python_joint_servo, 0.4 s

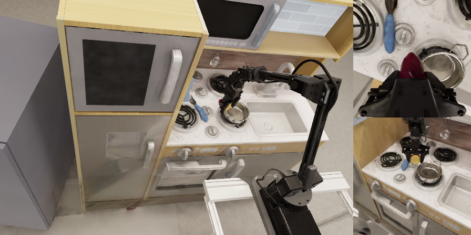R joints 8 28 9 1 53 -18, 345 50 88, -3 -1 -100, 43 -90 0, 38. Camera -188 505 767, 56 -29 -78, -19 -96 22
arm.servo_j([0.145, 0.492, 0.153, 0.009, 0.929, -0.308])
arm.gripper.move(0.038)

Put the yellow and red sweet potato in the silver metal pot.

arm.servo_j([-0.003, 0.477, 0.188, 0.016, 0.896, -0.316])
arm.gripper.move(0.000)
